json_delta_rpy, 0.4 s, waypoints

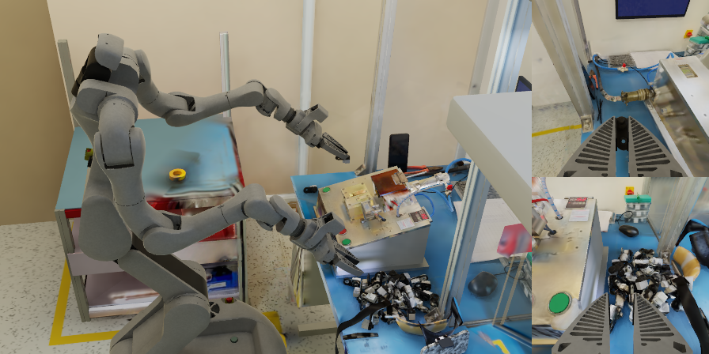R 494 -247 92, 74 -3 -67, -4 -100 0, 40. L 590 272 154, 78 -19 -60, -23 -97 0, 18. Base. Camera 25 -1521 1324, 13 82 -56, 99 -15 0

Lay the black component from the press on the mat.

{"right": {"rotation": {"roll": 0.1, "pitch": 0.0, "yaw": 0.0}}, "left": {"position": {"x": 27.1, "y": 49.8, "z": -73.7}, "rotation": {"roll": 0.9, "pitch": 3.3, "yaw": -1.8}, "grip": 0.00}, "base": {"forward": -0.1, "left": 0.1, "turn_left": 0.0}}
